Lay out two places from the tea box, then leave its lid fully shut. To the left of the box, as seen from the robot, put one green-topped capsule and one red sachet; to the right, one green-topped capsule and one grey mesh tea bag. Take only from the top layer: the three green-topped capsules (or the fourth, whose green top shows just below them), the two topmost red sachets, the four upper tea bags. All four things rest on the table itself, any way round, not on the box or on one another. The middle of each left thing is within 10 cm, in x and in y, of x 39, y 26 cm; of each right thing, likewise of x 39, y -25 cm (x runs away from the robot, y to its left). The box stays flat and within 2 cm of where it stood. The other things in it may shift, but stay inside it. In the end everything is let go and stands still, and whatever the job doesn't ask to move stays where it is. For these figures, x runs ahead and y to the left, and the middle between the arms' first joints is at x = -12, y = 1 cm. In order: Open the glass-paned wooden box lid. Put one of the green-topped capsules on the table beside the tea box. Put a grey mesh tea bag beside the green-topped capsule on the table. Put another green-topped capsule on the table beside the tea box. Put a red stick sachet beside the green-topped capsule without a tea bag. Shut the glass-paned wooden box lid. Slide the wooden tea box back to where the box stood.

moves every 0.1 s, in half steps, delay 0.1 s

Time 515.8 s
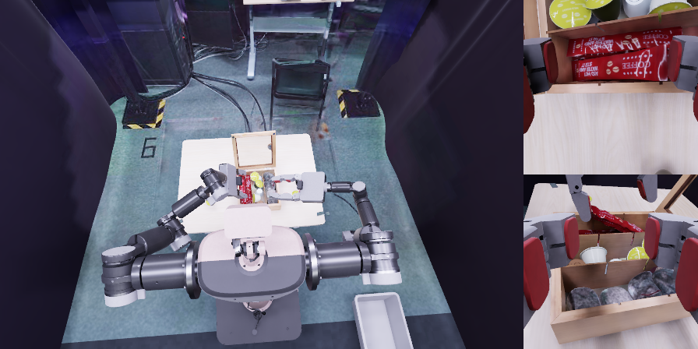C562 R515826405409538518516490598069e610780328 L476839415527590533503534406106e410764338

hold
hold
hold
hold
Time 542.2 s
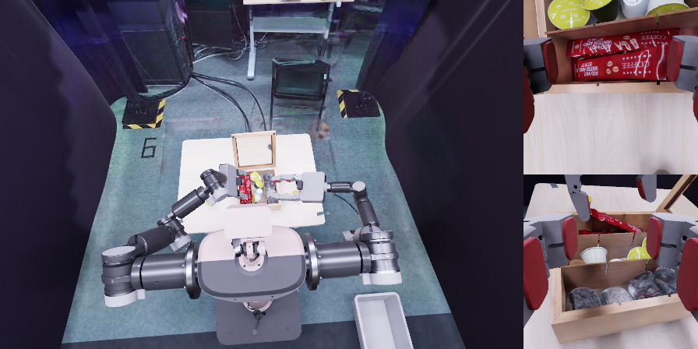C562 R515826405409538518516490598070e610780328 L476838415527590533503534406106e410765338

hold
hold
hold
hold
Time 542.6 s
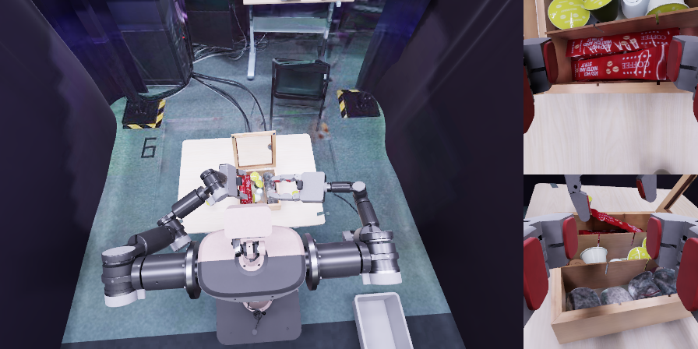C562 R515826405409538518516490598068e610780328 L476838415527590533503534406106e410765338

hold
hold
hold
hold
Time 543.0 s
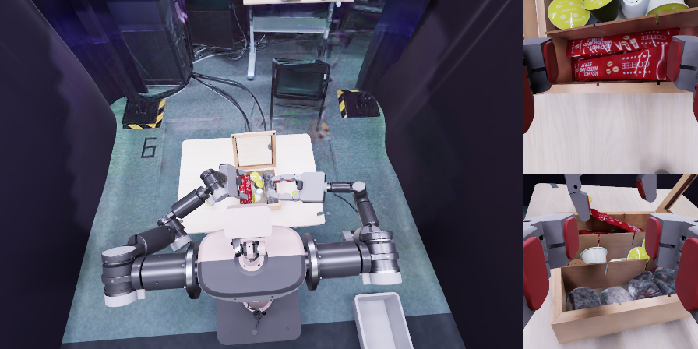C562 R515826405409538518516490598068e610780328 L476838415527590533503534406106e410765338

hold
hold
hold
hold
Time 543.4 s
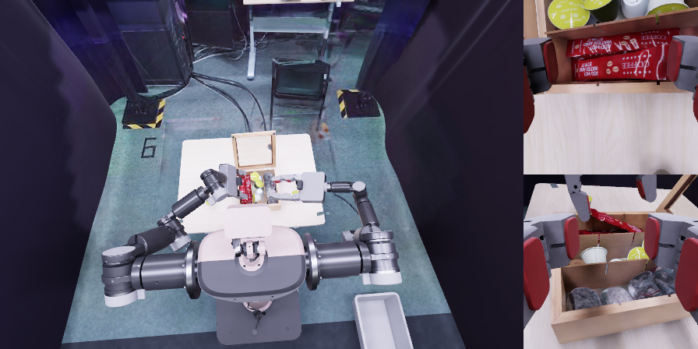C562 R515826405409538518516490598070e610780328 L476838415527590533503534406106e410765338

hold
hold
hold
hold
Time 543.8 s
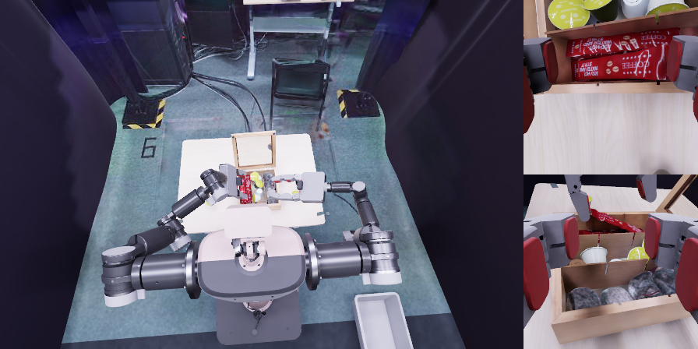C562 R515826405409538518516490598071e610780328 L476838415527590533503534406106e410765338

hold
hold
hold
hold
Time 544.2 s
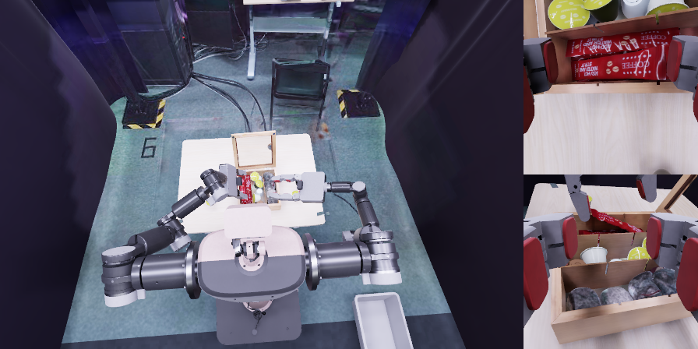C562 R515826405409538518516490598070e610780328 L476838415527590533503534406106e410765338

hold
L500500502
L500502502
L500502502502500500500
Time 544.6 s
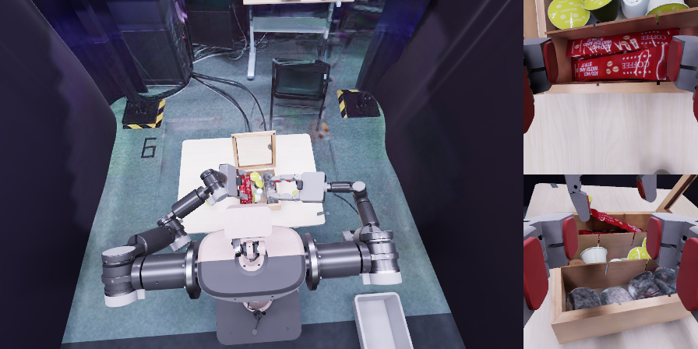C562 R515826405409538518516490598070e610780328 L476838415527590533503534406106e410765338

hold
L500500502504500500500
hold
L500500498504500500500
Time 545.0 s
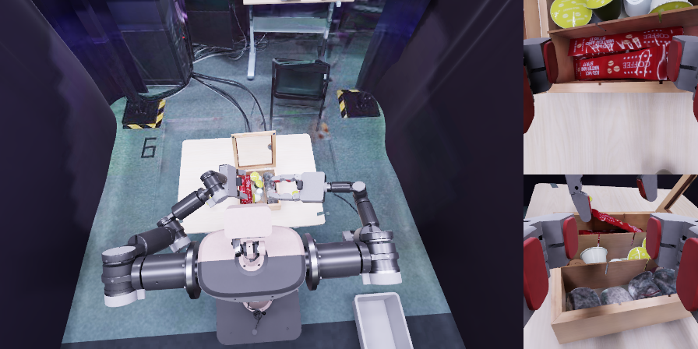C562 R515826405409538518516490598069e610780328 L476838415527590535503536407106e410766337

L500498500506500500500
hold
L500500500504500500500
L500498500506500500500
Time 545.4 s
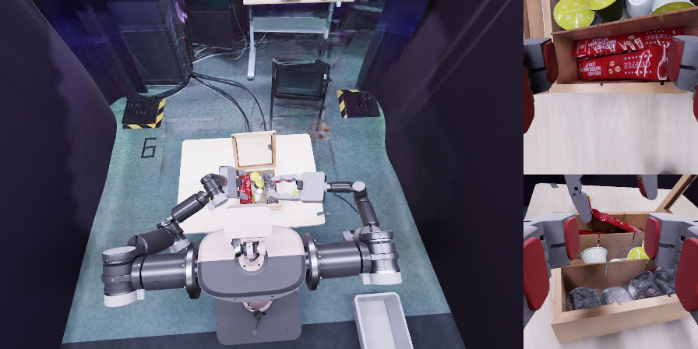C562 R515826405409538518516490598068e610780328 L476838415527588538503539408106e409768336

L500498498506500500500
L500498498506500500500
hold
L500500500504500500500e509516481
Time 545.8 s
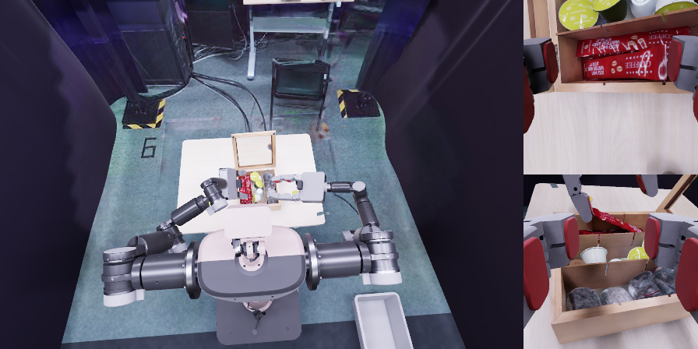C562 R515826405409538518516490598069e610780328 L476837415527587542503543410106e408771333

L500498500506500500500e512518477
L502500498506500500500
L500500500506500500500
L500498498506500500500
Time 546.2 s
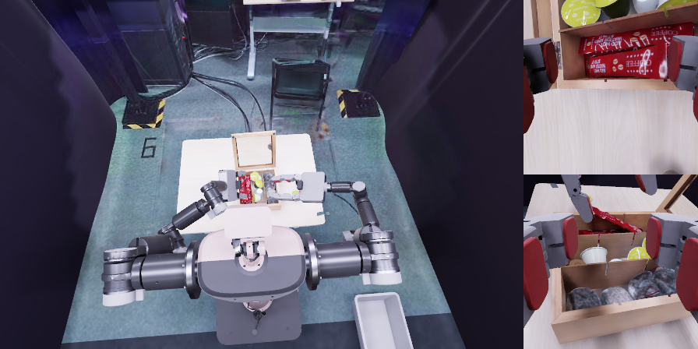C562 R515826405409538518516490598070e610780328 L475837415526585546503547412106e409774330

L498498500506500500500
L500500500506500500500e512516477
L500500500506500502500e516518473
L504500496506500500500
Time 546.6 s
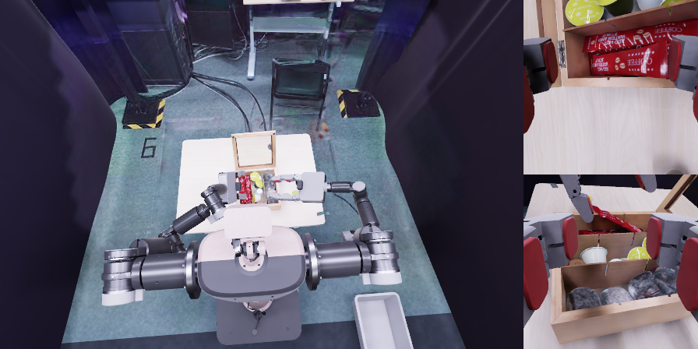C562 R515826405409538518516490598070e610780328 L475837415525583550503551414106e409777327

L500498498508500501500
L500498498506500500500
L500500500506500500500
L500498500506500500500e514514473
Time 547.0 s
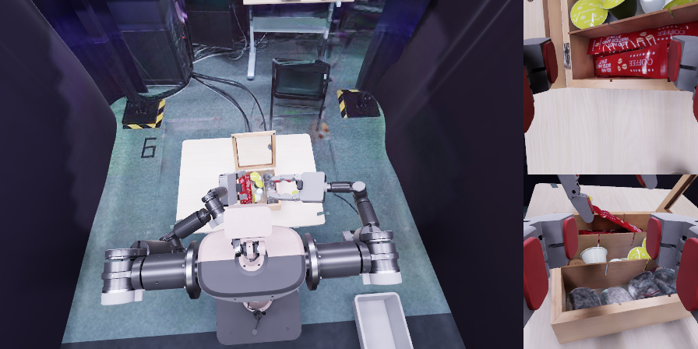C562 R515826405409538518516490598069e610780328 L475836415525580554503555417106e410779323

L500498500506500502500e518514469
L502500498506498500500
L502500498506500500500
L500498498506500500500
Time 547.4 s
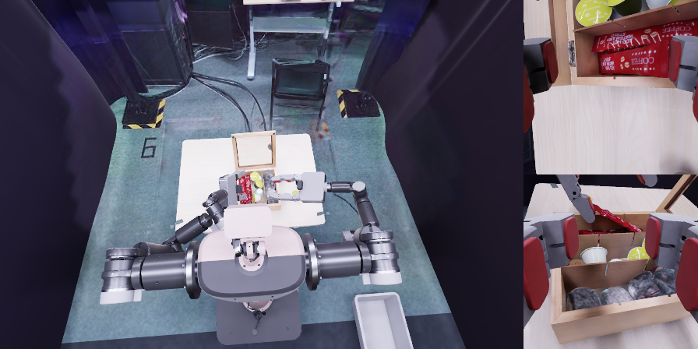C562 R515826405409538518516490598067e610780328 L475835415524578558503559420106e412782318

L498496500508500503500
L500496500508500503500e514512469
L502496500508500501500e518512465
L500496498506498500500
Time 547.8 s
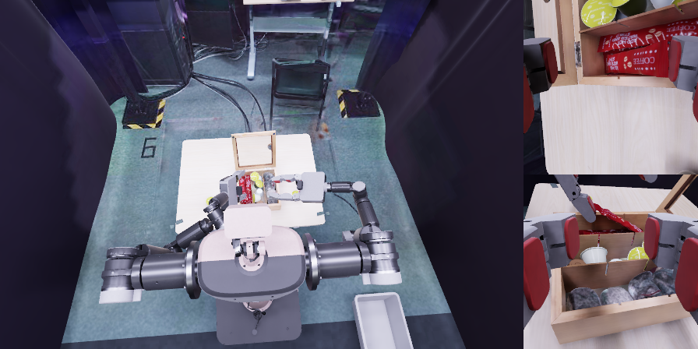C562 R515826405409538518516490598069e610780328 L475834415523575562502564423106e412784314

L500496498508498503500
L500494500508500503500
L500496498506500500500
L500496500508498501500e514508469
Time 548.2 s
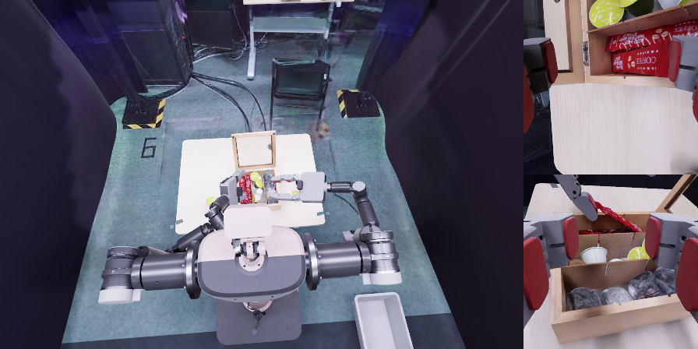C562 R515826405409538518516490598071e610780328 L474833416522571567503568427106e413785309

L500496500508500503500e518508465
L502498498506500500500
L502498500508498501500
L500494500508498503500
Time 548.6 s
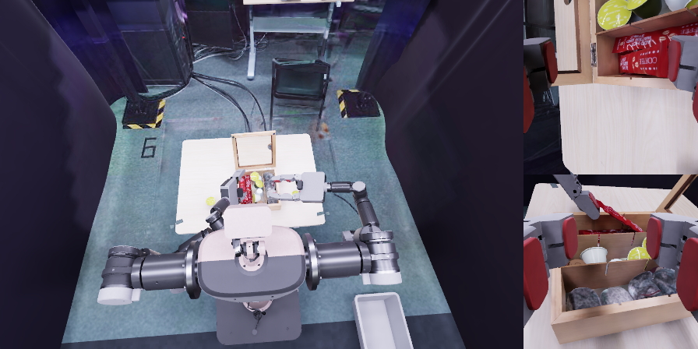C562 R515826405409538518516490598070e610780328 L474831416521567571503572431106e415787304

L500494500506500502500
L500492502506500500500e514502475
L500494502506500500500e518502471
L498496500504498500500
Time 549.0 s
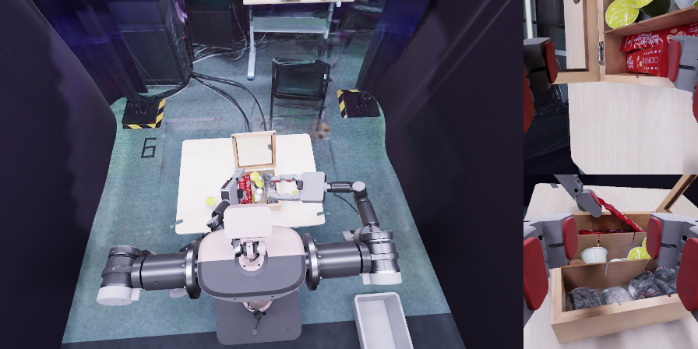C562 R515826405409538518516490598069e610780328 L474830416520563575503576435106e415788301

L498496500506498502500
L500494502506498500500
L500494504506500500500
L502494502506500502500e509500481
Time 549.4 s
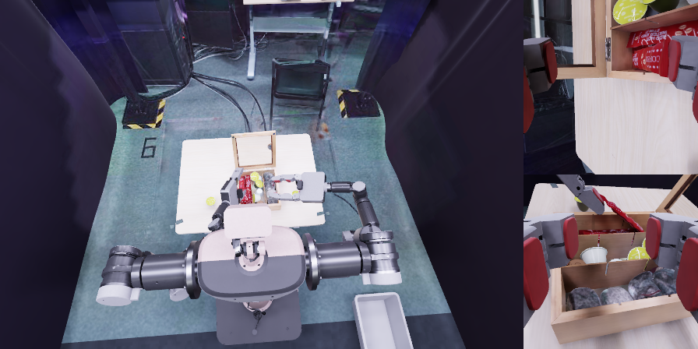C562 R515826405409538518516490598067e610780328 L473828417518560578504579439106e416788297

L500494502506498502500e514500477
L500494502506498500500
L500494502506500500500
hold
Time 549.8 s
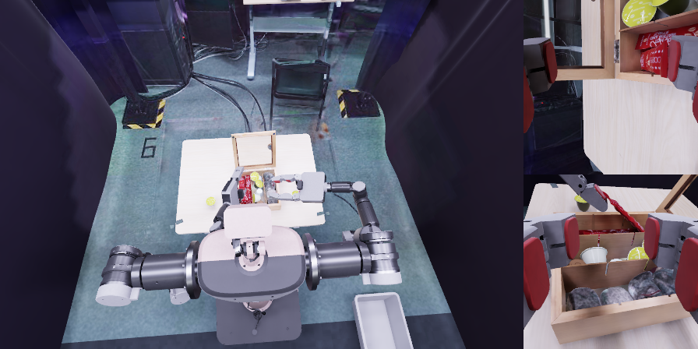C562 R515826405409538518516490598069e610780328 L474826417517557581503581442106e417788295

Le507498492
Le509498493
L498504498
hold
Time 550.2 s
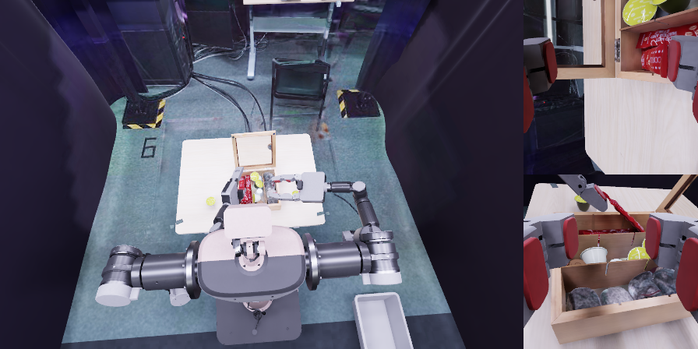C562 R515826405409538518516490598070e610780328 L474826417517556581503582443106e417788293

hold
hold
hold
hold
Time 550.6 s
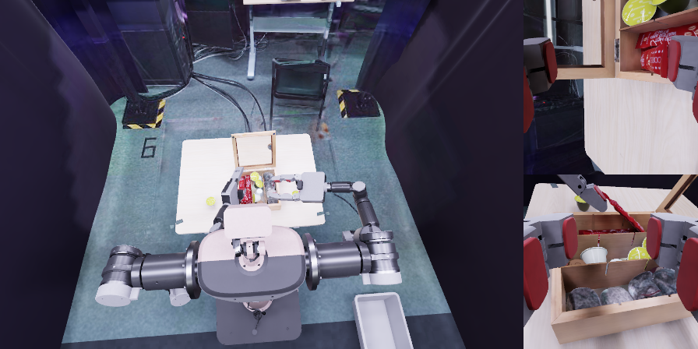C562 R515826405409538518516490598070e610780328 L474826417517556581503582443106e417788293

hold
hold
hold
hold
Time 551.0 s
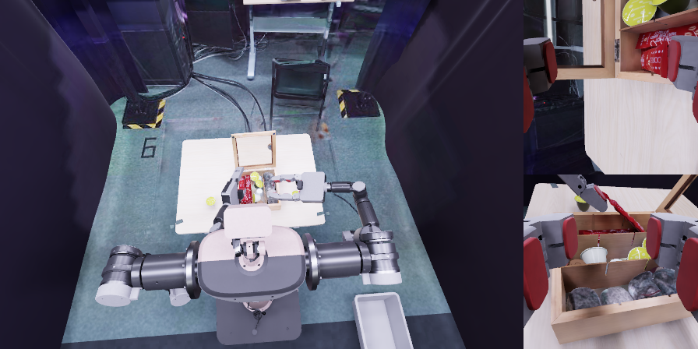C562 R515826405409538518516490598069e610780328 L474826417517556581503582443106e417788293

hold
hold
hold
hold
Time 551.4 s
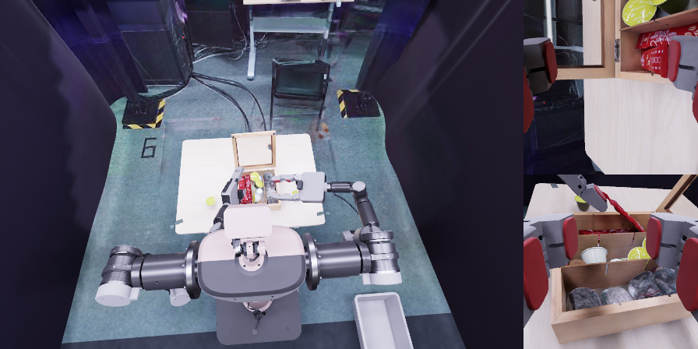C562 R515826405409538518516490598069e610780328 L474826417517556581503582443106e417788293

hold
hold
hold
hold
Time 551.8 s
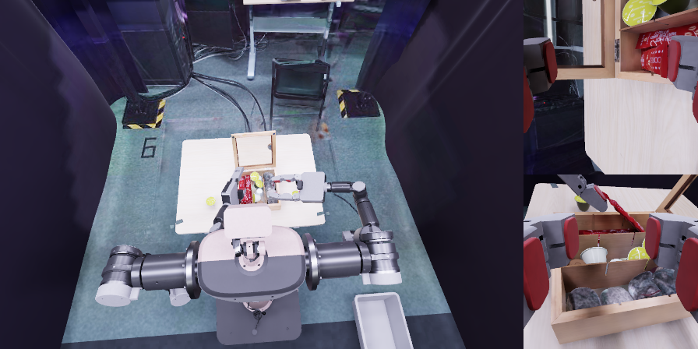C562 R515826405409538518516490598068e610780328 L474826417517556581503582443106e417788293

hold
hold
hold
hold
